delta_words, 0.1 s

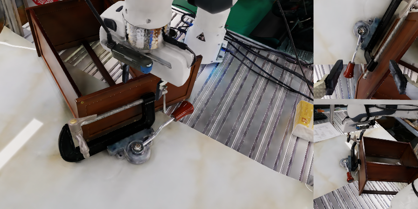R 23 510 442, 3 100 1, -86 2 51, 80. Camera 776, 9 79 61, 99 -11 0

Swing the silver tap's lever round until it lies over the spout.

R left 8 down 4 near 2 tipnear 1 cw 3 tipright 1 close 40
